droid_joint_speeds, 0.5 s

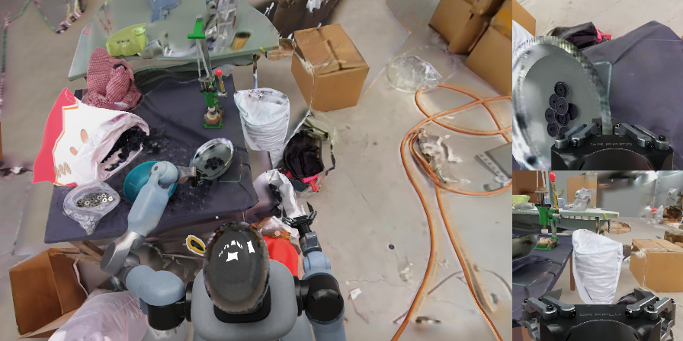R joints -97 79 35 128 9 -13 -5, 428 -215 136, 96 14 -24, 15 -99 3, 103. L joints 19 -49 5 -83 15 15 68, 607 176 83, 36 -44 -82, -92 -2 -40, 13. Camera -143 -44 1360, 52 -1 -85, -5 -100 -2

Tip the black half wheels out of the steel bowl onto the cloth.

[0.00, 0.00, 0.00, 0.00, 0.00, 0.00, 0.00, 0.00, -0.16, -0.10, -0.23, 0.71, -0.45, -0.22, 0.00, 1.00]
